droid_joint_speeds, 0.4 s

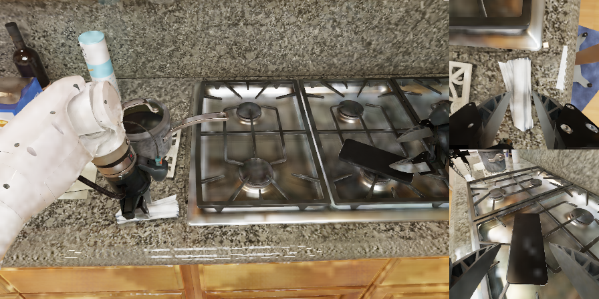R joints -27 -29 52 -39 15 11 88, 523 -456 86, 45 55 -70, 78 -63 0, 87. L joints 0 -65 0 -55 -10 21 -85, 543 117 26, -2 -17 -98, -99 13 0, 38. Camera 92 42 657, 67 -15 -72, -21 -98 0

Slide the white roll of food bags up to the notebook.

[0.00, 0.00, 0.00, 0.00, 0.00, 0.00, 0.00, 0.00, -0.09, 0.00, 0.26, 0.00, -0.24, -0.03, 0.14, 0.56]
